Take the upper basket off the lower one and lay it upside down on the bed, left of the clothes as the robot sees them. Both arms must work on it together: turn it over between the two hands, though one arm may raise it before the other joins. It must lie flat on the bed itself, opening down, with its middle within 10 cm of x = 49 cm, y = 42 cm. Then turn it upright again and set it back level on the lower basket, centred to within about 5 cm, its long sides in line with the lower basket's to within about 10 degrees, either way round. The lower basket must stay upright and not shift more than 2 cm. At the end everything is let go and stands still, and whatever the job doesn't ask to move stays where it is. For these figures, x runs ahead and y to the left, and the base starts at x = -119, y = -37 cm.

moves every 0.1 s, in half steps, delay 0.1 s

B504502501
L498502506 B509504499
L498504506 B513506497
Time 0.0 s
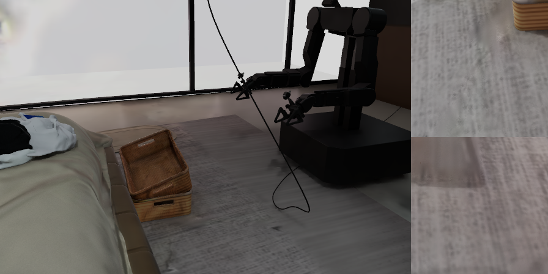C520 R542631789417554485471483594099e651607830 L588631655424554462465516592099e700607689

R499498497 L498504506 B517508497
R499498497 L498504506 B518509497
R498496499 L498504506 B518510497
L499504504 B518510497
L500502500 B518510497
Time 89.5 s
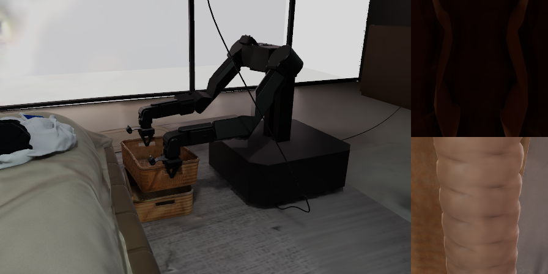C520 R422678700501600493456506590008e487626749 L463682615498600505456494590009e542623620

R501514518500506496492 L487492514
R501512518502504496492 L489494515
R502512516 L489494515
R500510515 L489494515
R502508512 L490494513
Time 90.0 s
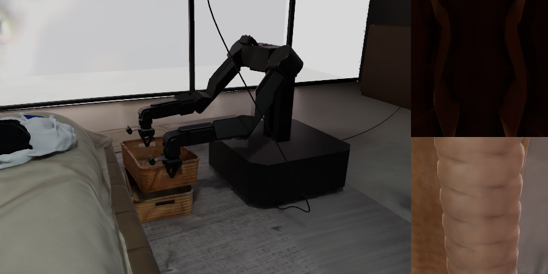C520 R422679701502600494457507590009e487626749 L463682616498600505457494590009e541623620

R501504507 L492494509
R500504504 L493494506
R500504504 L493494506
R500504504 L493494506
R500504504 L493494506
R500504504 L493494506
R500504504 L493494506
R500502504 L493494506
R500504504 L494494504
R500504504 L494494504
R500504504 L494494504
R503514508 L492506508
R504524511500504500492 L492516509501504503491
R507534514 L494526513
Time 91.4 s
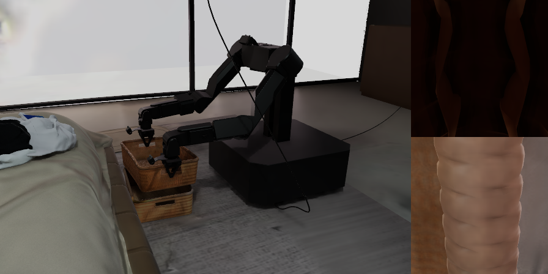C520 R421680702501600493458506591009e487626749 L461683616495600505459494591010e541623620

R510534511 L502530512
R511528509 L504526511
R510524507 L503522508
R507524503 L504522506e490492498
R508524501 L505520504e491490496
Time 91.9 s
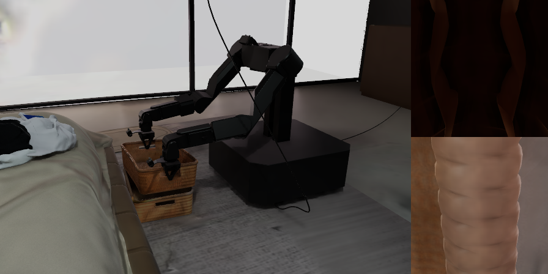C520 R422684704501600494459506591009e487626750 L460687618495600506459492591010e539623621

R508524497 L505518498
R507522494 L504518495
R509522495 L504518495
R509518493e497498501 L508516497
R509518493e499500502 L510514498
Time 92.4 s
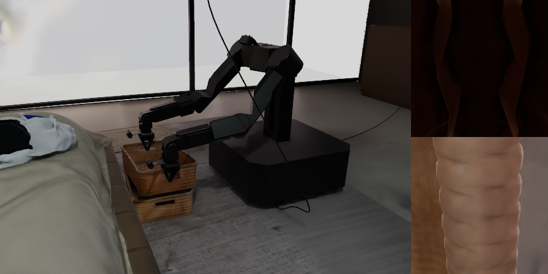C520 R421686704502600493460507592009e486625750 L460689618495600506460493591010e538621621

R511516496 L510512498
R511516496 L509512499
R511516496 L508512497
R511516496 L507512499
R511516496 L509512499
R511516496 L510512498
R511516496 L507512499
R511516496 L509512499
R511516496 L508510497
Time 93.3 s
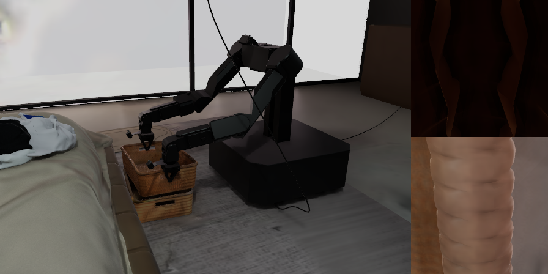C520 R421686704502600493460507591009e486625750 L460689618495600506460493591010e538621621

R511514496 L507508499
R511516496 L508508497
R511514496 L505508498
R511514496 L505506498
R511514496 L505506498
R511514496 L505506498
R511514496 L505504498
R511514496 L503504497
R511514496 L502502496
R511514496 L502502496
R511514496 L503502497
R511514496 L503502497
R511514496
R511514496
R511514496
R511514496
R511514496
R511514496501498498540 L501502498500500500540
R511514496501498498540 L501500498500500500540
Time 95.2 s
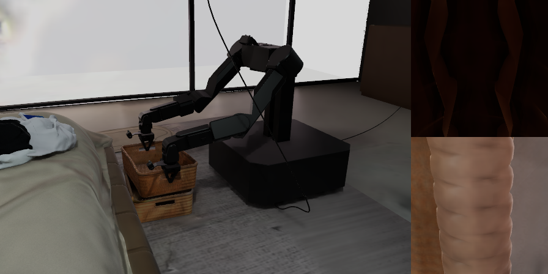C520 R421687704501600493460507591026e486625750 L460689619496600506461493592027e538621621

R512510497502498496534 L500502496498498499533
R508506497501498498513 L503506493499498497512
R504502500 L505506493
L502502494
L502502494
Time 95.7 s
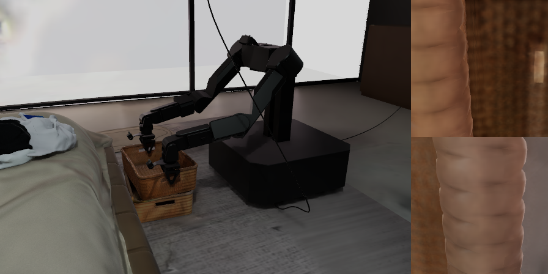C520 R423688703503600493460507591049e487625750 L460689619495600506461492592048e538621621

L502502494
R495468502 L505474493
R494438504499500502500 L506444492499498502500
R484424502491502520500 L494426489491500520500
R481428505487504531500 L491428490487502531500
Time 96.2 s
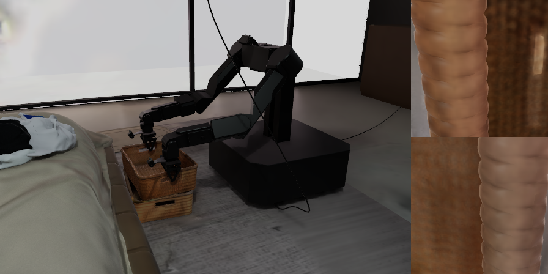C520 R424680701501600492459508591049e489628752 L460681617494600504459493591048e541622619

R487444520486504533500 L500446500488502532500
R484450528488506534500 L500452500486500533500
R481444524488506534500e523520553 L497450497486500533500e545514476
R483444519486504533500e518516549 L498448495488500534500e544508473
R483436523490502533500 L502438490487502529500
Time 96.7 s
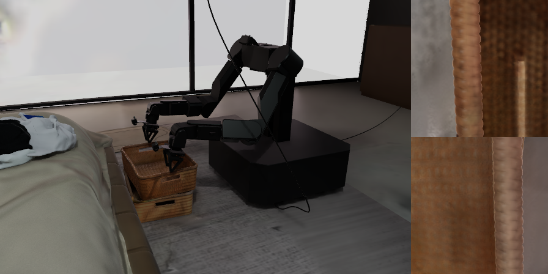C520 R423669702476595480459509591049e496635758 L460670616468595493459493591048e551627615

R489432521490502528500 L506434501489502526500
R488450517494502519500 L503454503493502517500
R488472519499502508500 L502476501497502507500
R488492523 L502494496
R488494523 L503496493
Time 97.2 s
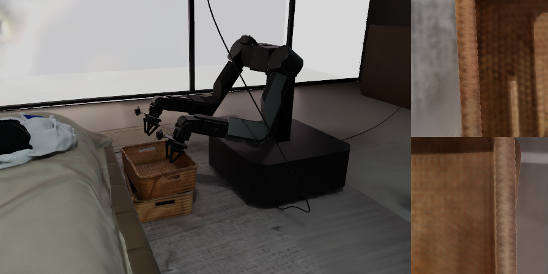C520 R423661701466591476457508590049e498636762 L460662617459590489461493592048e556627613

R488494523 L503496493
R488494523 L503496493
R490494518 L502496494
R495496507
hold
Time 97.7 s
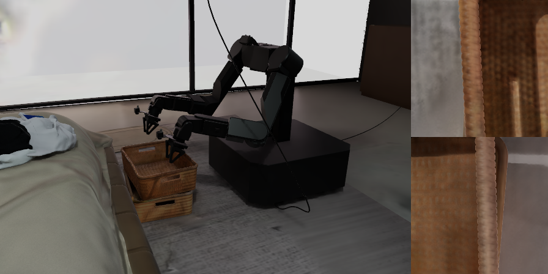C520 R422661704465591477459507591049e498636764 L460662616458590489461493592048e556627612

hold
hold
hold
hold
hold
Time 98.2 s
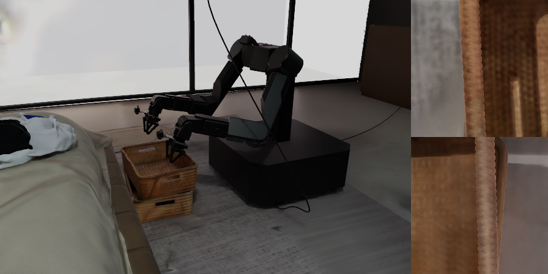C520 R422661704465591477459507591049e498636764 L460662616458590488461493592048e556627612

hold
hold
hold
hold
hold
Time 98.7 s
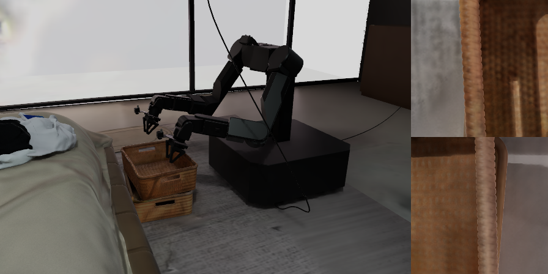C520 R422661704465591477459507591049e498636764 L460662616458590488461493592048e556627612

hold
hold
hold
hold
hold
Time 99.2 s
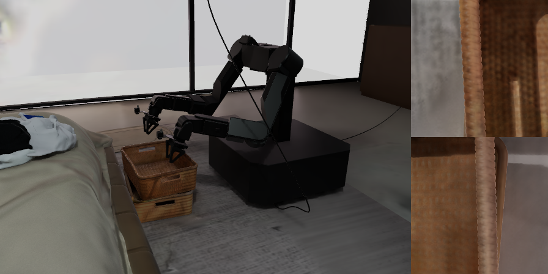C520 R422661704465591477459507591049e498636764 L460662616458590488461493592048e556627612

done
